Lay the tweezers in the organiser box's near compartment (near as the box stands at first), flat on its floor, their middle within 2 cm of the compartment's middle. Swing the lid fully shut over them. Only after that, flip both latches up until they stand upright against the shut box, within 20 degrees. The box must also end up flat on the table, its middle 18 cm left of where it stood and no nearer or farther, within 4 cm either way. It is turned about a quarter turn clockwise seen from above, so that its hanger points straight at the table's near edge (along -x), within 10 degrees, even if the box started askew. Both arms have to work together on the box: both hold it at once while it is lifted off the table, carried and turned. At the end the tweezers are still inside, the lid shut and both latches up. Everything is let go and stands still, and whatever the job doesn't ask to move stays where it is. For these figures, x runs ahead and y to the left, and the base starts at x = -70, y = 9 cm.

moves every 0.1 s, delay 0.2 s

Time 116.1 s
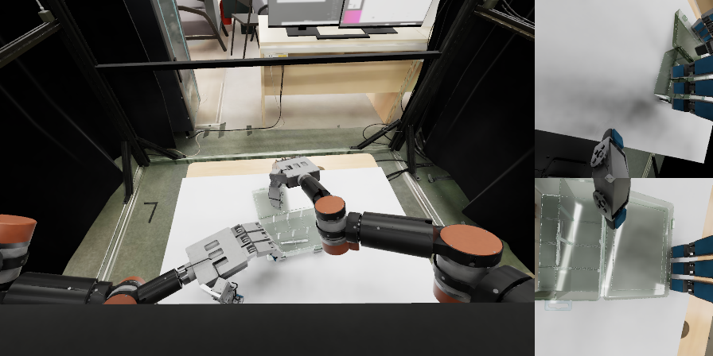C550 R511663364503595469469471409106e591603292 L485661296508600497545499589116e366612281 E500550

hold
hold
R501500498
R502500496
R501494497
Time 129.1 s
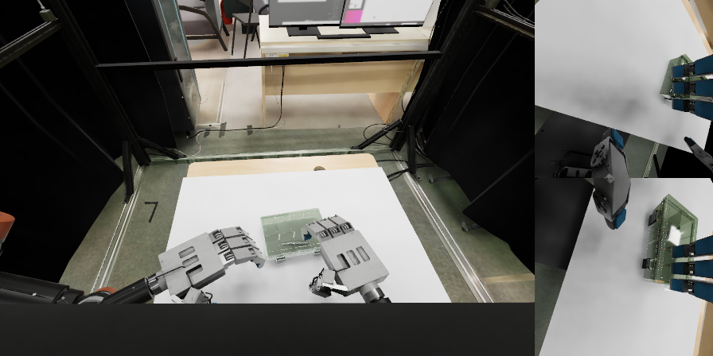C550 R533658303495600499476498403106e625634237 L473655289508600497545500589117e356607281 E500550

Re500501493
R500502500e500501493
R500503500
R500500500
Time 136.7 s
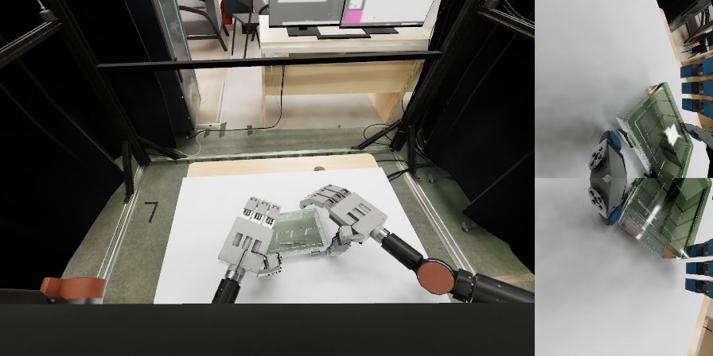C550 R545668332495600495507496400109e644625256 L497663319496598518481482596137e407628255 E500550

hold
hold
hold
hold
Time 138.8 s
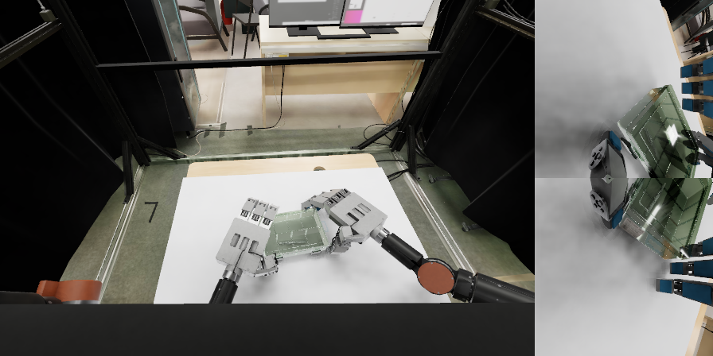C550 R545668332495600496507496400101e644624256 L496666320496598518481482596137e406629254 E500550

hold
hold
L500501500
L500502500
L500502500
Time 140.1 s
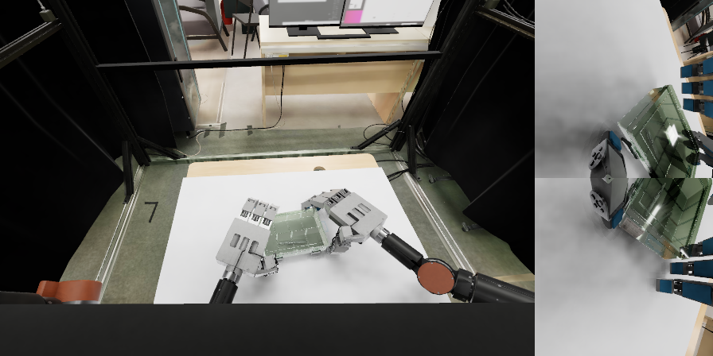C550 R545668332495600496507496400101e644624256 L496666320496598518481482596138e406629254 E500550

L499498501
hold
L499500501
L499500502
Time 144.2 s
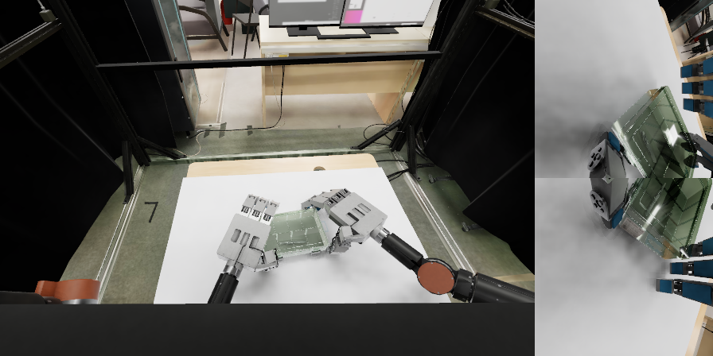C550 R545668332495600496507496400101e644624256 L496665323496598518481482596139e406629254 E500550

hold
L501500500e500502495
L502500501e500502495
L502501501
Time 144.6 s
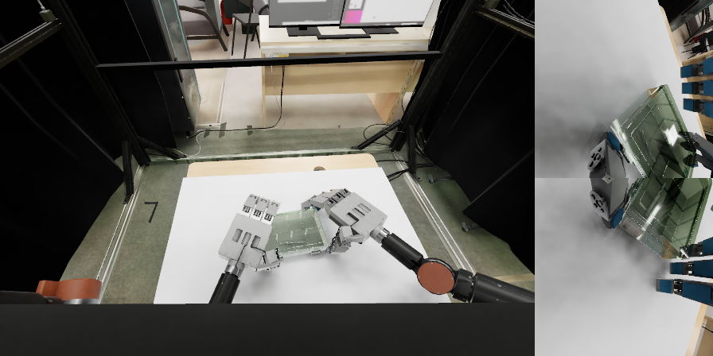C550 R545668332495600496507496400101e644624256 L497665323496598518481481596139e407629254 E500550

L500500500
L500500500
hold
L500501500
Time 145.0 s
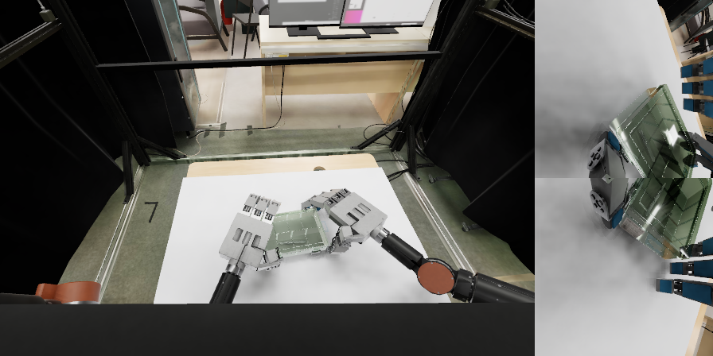C550 R545668332495600496507496400101e644624256 L497665323496598518481482596139e407629253 E500550

L499501500
L498501499
hold
hold
L502500501
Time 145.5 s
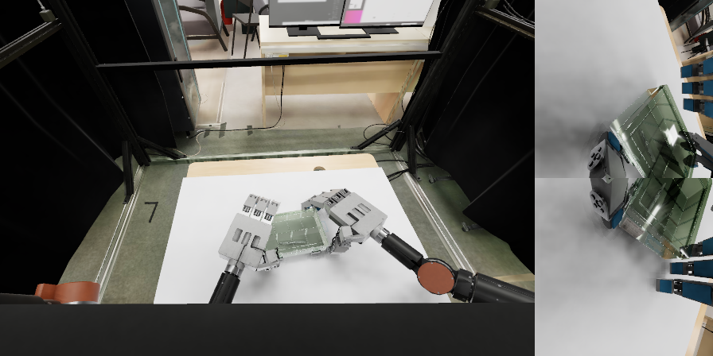C550 R545668332495600496507496400101e644624256 L497665323496598518481482596139e407629253 E500550

L504500501
L503500498
L502500496
L502500494
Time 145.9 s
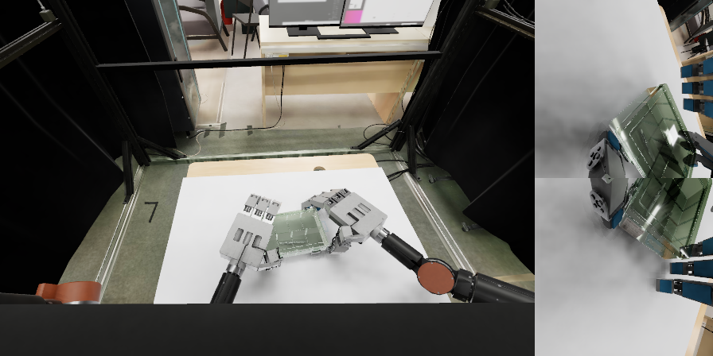C550 R545668332495600496507496400101e644624256 L497665323496598518481481596138e408629253 E500550

L502500493
L499500495
L495500498
L495501504
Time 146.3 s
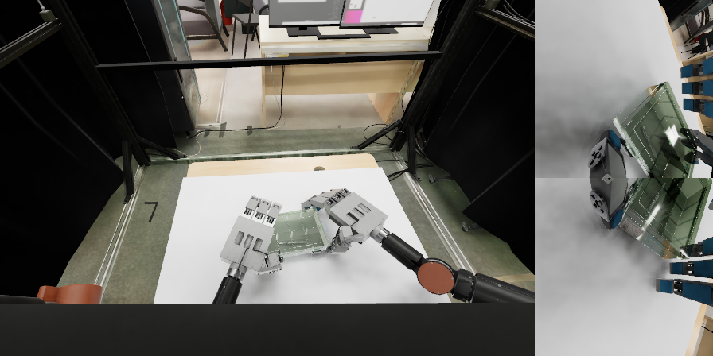C550 R545668332495600496507496400101e644624256 L498665321496598518481482596138e408629252 E500550

L497501508
L501500506e501501498
L504501502e504501495
L503500497
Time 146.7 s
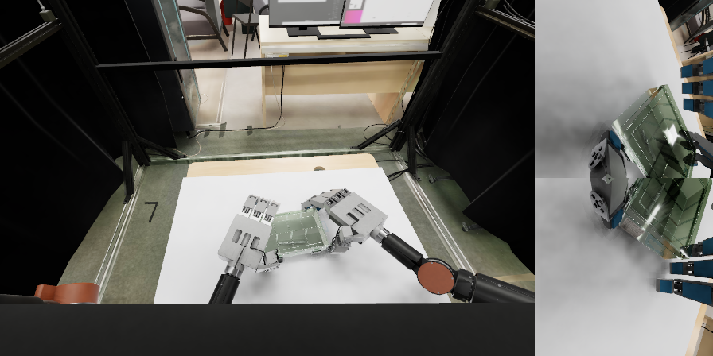C550 R545668332495600496507496400101e644624256 L497665323496598518481481596138e407629252 E500550

L503498494
L503495493
L502493493
L502491494
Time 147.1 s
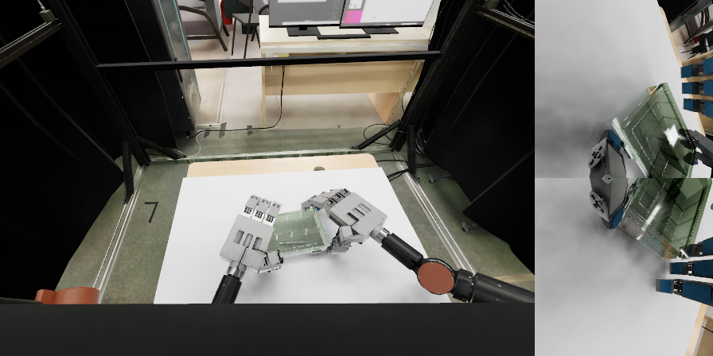C550 R545668332495600496507496400101e644624256 L498664321495598518481481596138e408630250 E500550

L502490496
L501490498
L501489500
L497494498
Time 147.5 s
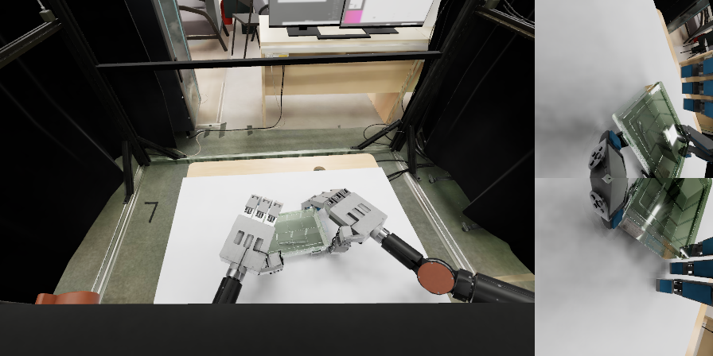C550 R545668332495600496507496400101e644624256 L499660319496598518481482596138e408630248 E500550

L493500496e491504492
L495507494e494504491
L499511492
L501509494
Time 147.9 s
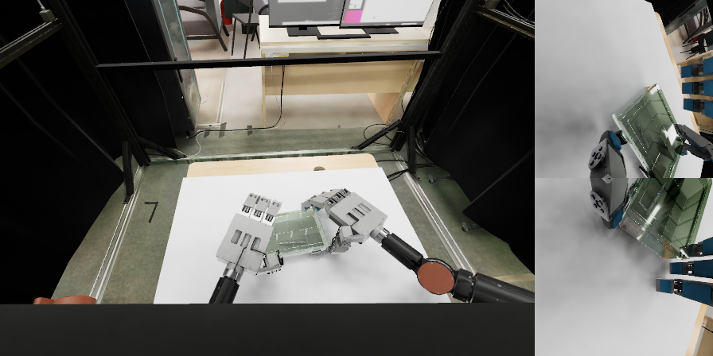C550 R545668332495600496507496400101e644624256 L497659318496598518481482596138e407631246 E500550

L504508497
L507510499
L505506500
L506502502
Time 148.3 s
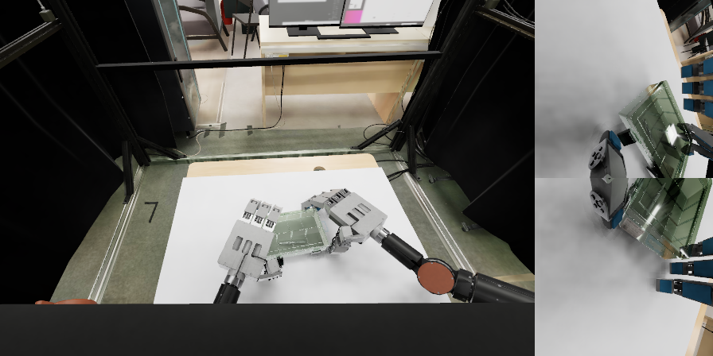C550 R545668332495600496507496400101e644624256 L499663316496598518481482596138e408631246 E500550

L509501503
L509500503
L506500503
L505499504
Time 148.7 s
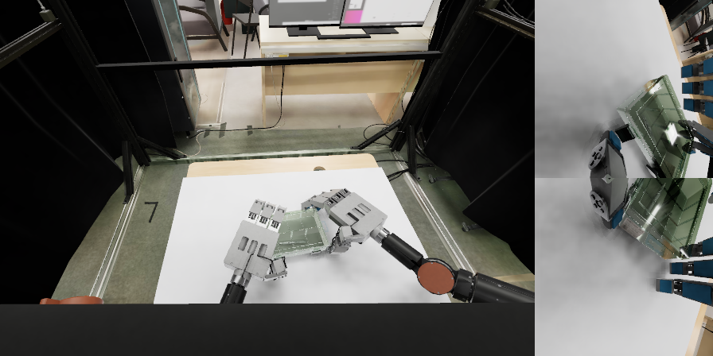C550 R545668332495600496507496400101e644624256 L502664317496598518481482596138e412629247 E500550

L505498505
L504499504e503500497
L501496503e500501495
L499493503
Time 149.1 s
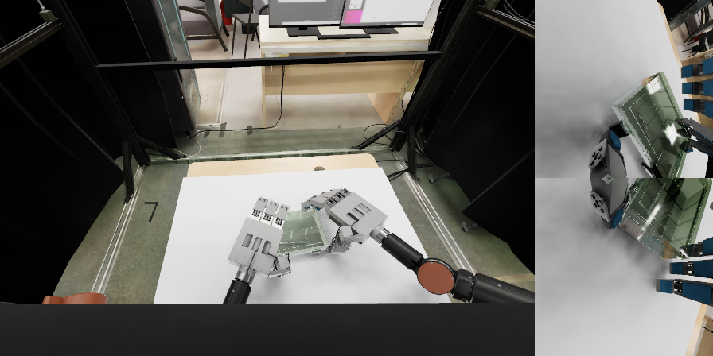C550 R545668332495600496507496400101e644624256 L504663319496598518481481596138e414628247 E500550

L499492503
L499493504
L499494505
L499494506
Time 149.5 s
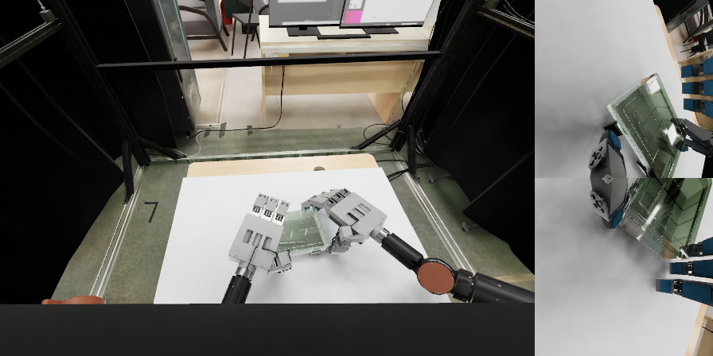C550 R545668332495600496507496400101e644624256 L504660320496598518481482596138e414629247 E500550

L499496506
L499497505
L499498503
hold
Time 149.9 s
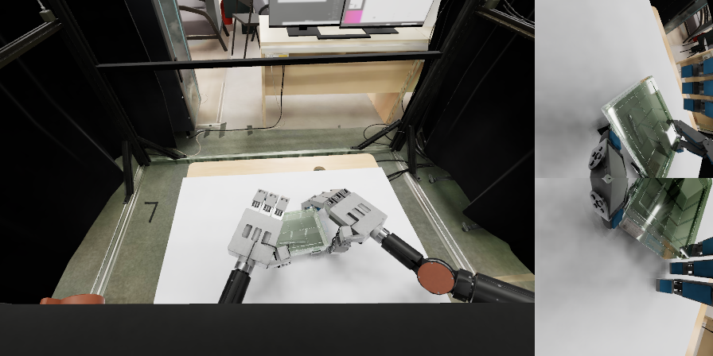C550 R545668332495600496507496400101e644624256 L503658323496598518481482596138e414629247 E500550

hold
hold
L496500497
L492500495500501500500
L491501495
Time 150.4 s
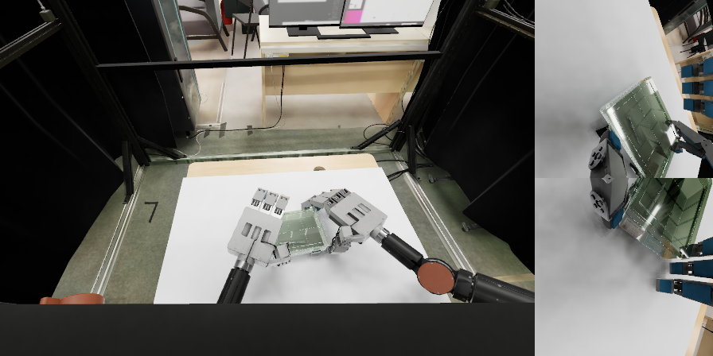C550 R545668332495600496507496400101e644624256 L502657322496598518481482596138e413629247 E500550

L492501495
L493501495
L496501498
L497503499
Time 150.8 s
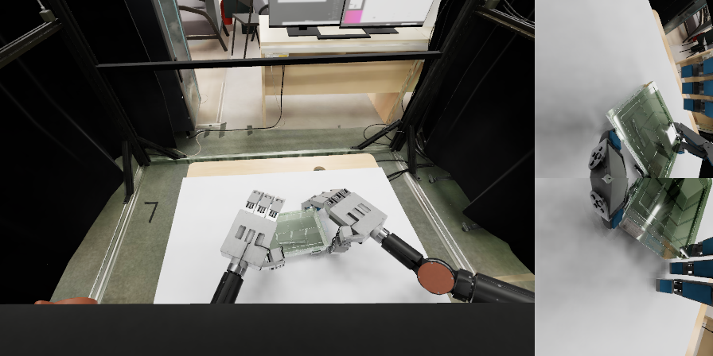C550 R545668332495600496507496400101e644624256 L499658320496598518481482597138e409630246 E500550

L496504500
L495505500
L496504500
L497503500
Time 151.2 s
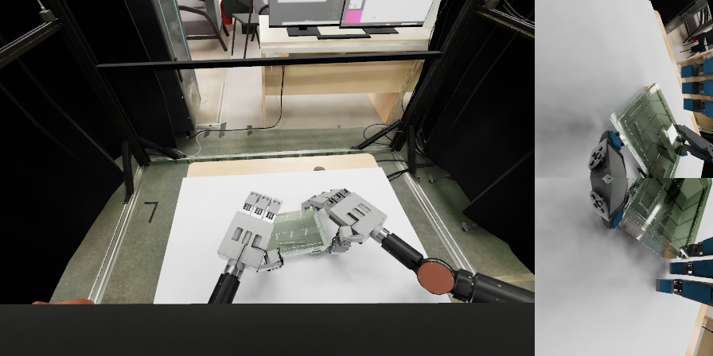C550 R545668332495600496507496400101e644624256 L497659320496598518481482597138e407631246 E500550

L497503500
L497503499
L498502499
L499502500
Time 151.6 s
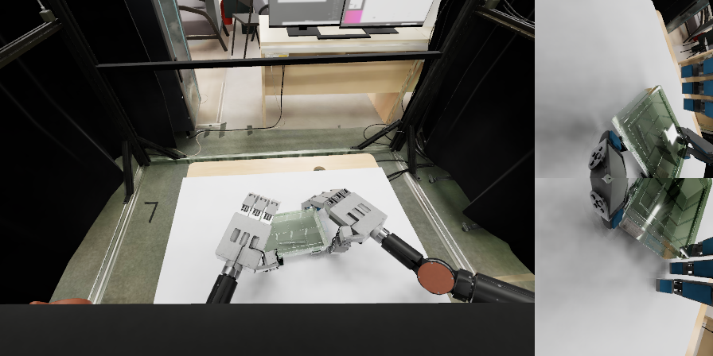C550 R545668332495600496507496400101e644624256 L496660320496598518481482597138e406631246 E500550

L500503501
L500504501
L500503500
L500502500
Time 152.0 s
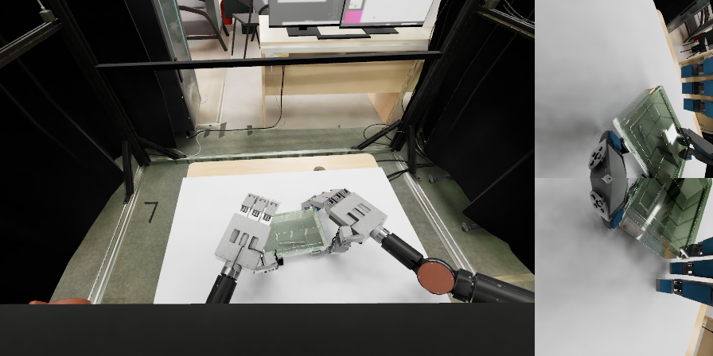C550 R545668332495600496507496400101e644624256 L496661320496598518481482597138e406631246 E500550

L500503500
L500503500
L500503500
L501503501
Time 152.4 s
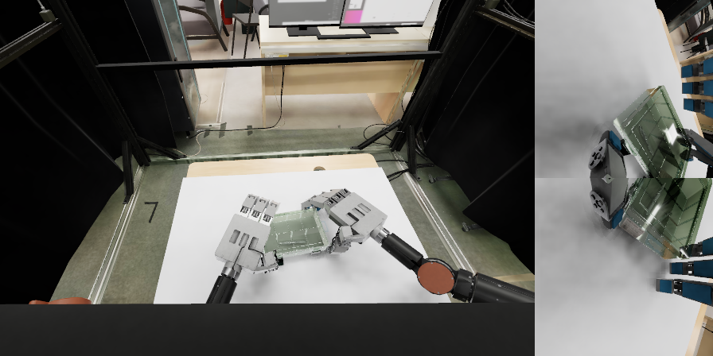C550 R545668332495600496507496400101e644624256 L496662320496598518481482597138e406631246 E500550

L501503501
L500502500
L500502500
L500503500
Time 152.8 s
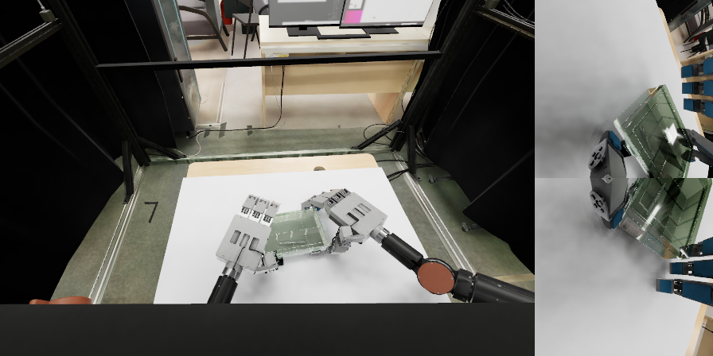C550 R545668332495600496507496400101e644624256 L496663321496598518481482597138e406631247 E500550

L500502500
hold
hold
hold
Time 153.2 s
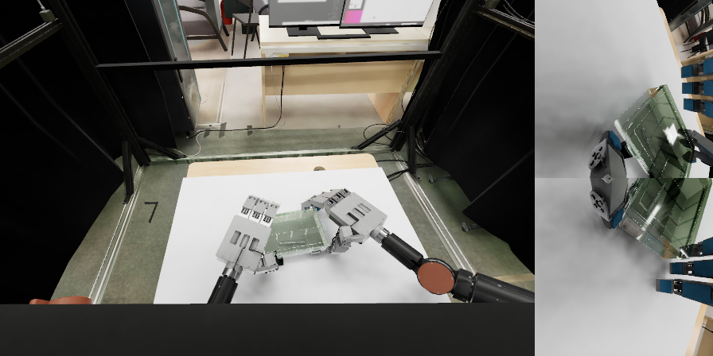C550 R545668332495600496507496400101e644624256 L496664321496598518481482597138e406631247 E500550

hold
L500501501
L501501501
L502500500
L502500500
L502501501
hold
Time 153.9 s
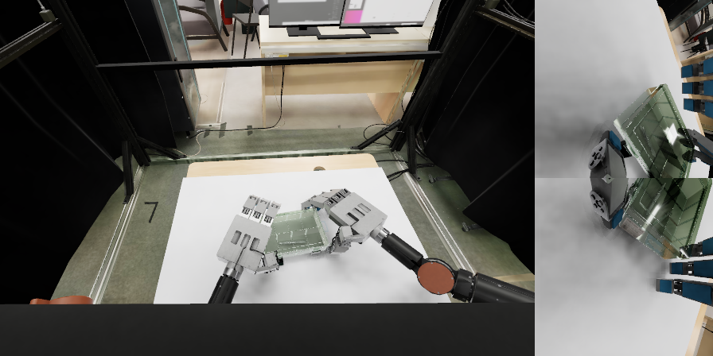C550 R545668332495600496507496400101e644624256 L497664321496598518481482597138e407631247 E500550

L501500501
L502500501
L502500500
L502500500
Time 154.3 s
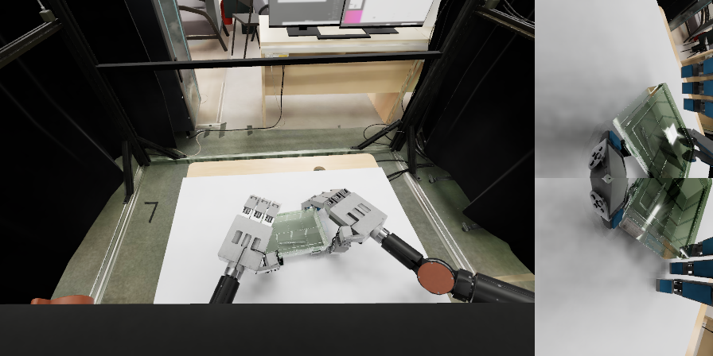C550 R545668332495600496507496400101e644624256 L497664321496598518481482597138e407631247 E500550

L500500500
L500500500
hold
hold
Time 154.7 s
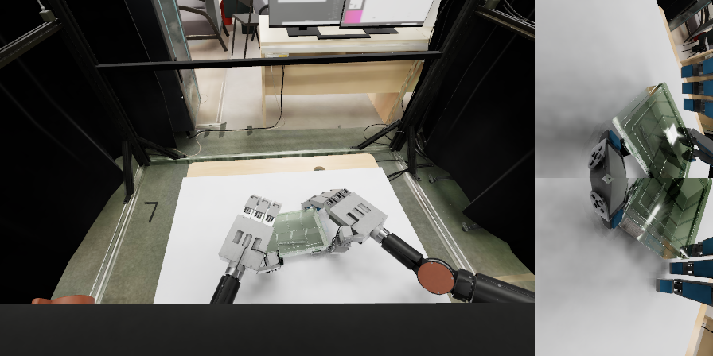C550 R545668332495600496507496400101e644624256 L497664321496598518481482597138e408630247 E500550

L501500500
L502500500
L503500501
L502500501
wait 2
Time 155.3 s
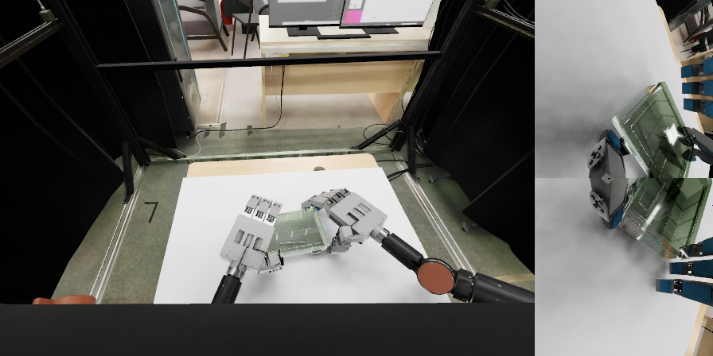C550 R546668332495600496507496400101e644624256 L498664321496598518481481596138e408630247 E500550

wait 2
L501499498
L501497497
L501495497
L501495497
L502495498
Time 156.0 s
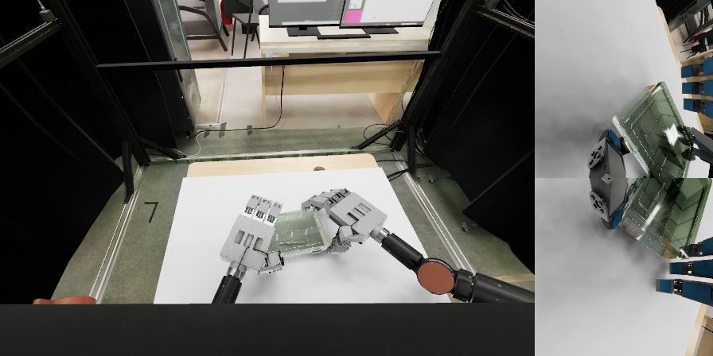C550 R546668332495600496507496400101e644624256 L498663320496598518481481596138e409630247 E500550

L502495498
L501494499
L501494499
L501495500
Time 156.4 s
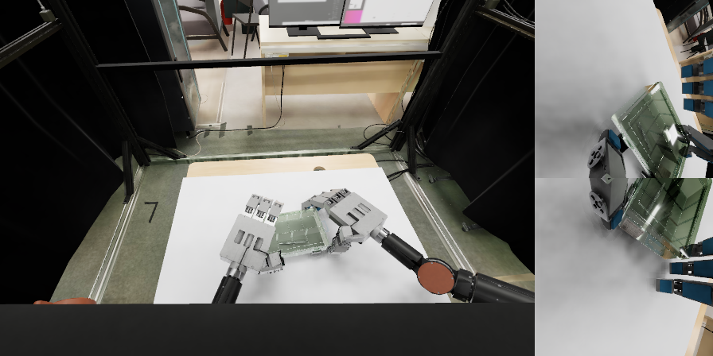C550 R546668332495600496507496400101e644624256 L499661320496598518481481596138e409631246 E500550

L501495501
L500495502
L500495502
L500497501
